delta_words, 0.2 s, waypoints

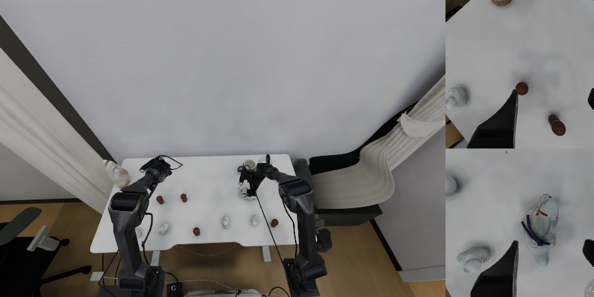R 165 946 476, -17 98 4, 27 1 96, 84. L -346 868 477, -35 92 19, 60 7 80, 90. Camera 1057, 0 78 63, 100 -1 0

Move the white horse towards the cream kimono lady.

R down 2 tipaway 0 open 1 L right 0 open 1
